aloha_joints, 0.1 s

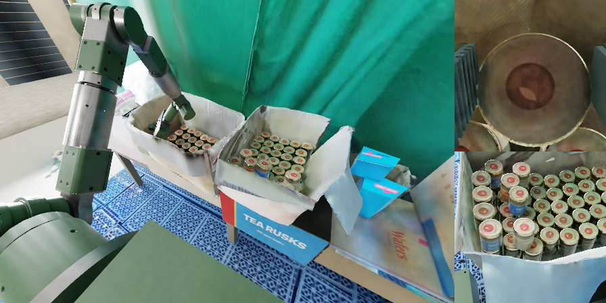R joints 45 40 -12 -99 145 56 -26, 478 -191 485, 23 80 -55, 96 -28 0, 86. L joints -46 81 106 -99 -132 53 -145, 523 675 126, -26 62 -74, 82 55 17, 48. Torso joints 566. Base. Head 29 40. Camera 131 30 583, 67 37 -65, 46 -89 -3
[-0.806, 1.418, 1.858, -1.720, -2.297, 0.924, -2.528, 0.56, 0.790, 0.695, -0.215, -1.729, 2.538, 0.973, -0.462, 1.00, 0.566, 0.000, 0.000, 0.000, 0.499, 0.700]

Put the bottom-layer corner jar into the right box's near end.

[-0.880, 1.463, 1.831, -1.737, -2.342, 0.994, -2.507, 0.04, 0.790, 0.695, -0.215, -1.729, 2.538, 0.973, -0.462, 1.00, 0.566, 0.000, 0.000, 0.000, 0.499, 0.698]
